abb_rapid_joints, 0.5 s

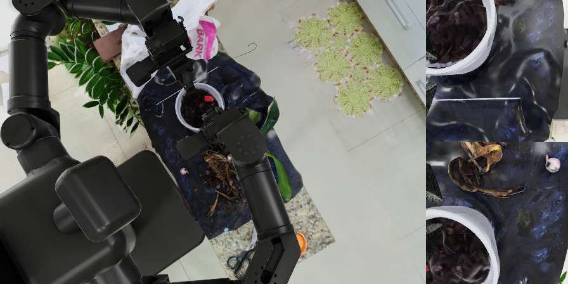R joints 72 -153 -77 -102 -8 -17 68, 390 46 108, 0 21 -98, 0 98 21, 26. L joints 86 118 93 -105 3 -47 -82, 391 191 112, 0 -21 -98, 0 98 -21, 28. Camera 271 -133 1198, 8 13 -99, 83 -55 0
T_ROB_R: MoveAbsJ [71.7,-153.4,-77.5,-101.8,-7.7,-16.7,67.8], vmax, fine, tool0;
T_ROB_R: g_MoveTo 26.5;
T_ROB_L: MoveAbsJ [86.1,117.9,93.2,-104.7,2.9,-47.3,-82.1], vmax, fine, tool0;
T_ROB_L: g_MoveTo 27.6;

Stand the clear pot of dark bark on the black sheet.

T_ROB_R: MoveAbsJ [71.7,-153.6,-77.4,-101.6,-7.8,-16.8,67.9], vmax, fine, tool0;
T_ROB_R: g_MoveTo 0.0;
T_ROB_L: MoveAbsJ [86.2,117.7,93.3,-105.1,2.7,-46.8,-81.9], vmax, fine, tool0;
T_ROB_L: g_MoveTo 0.0;
